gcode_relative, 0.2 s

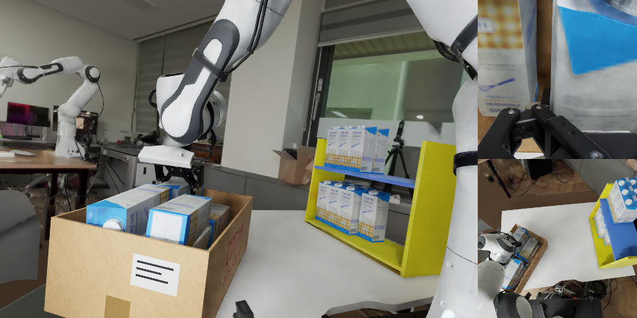R 589 319 179, 33 -18 -93, 45 89 -1, 75. Camera -176 382 359, 96 -29 -7, -28 -95 12

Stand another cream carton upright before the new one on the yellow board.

G91 G1 X-0.3 Y0.0 Z0.2 A0.0 B0.0 C0.0 S34.6
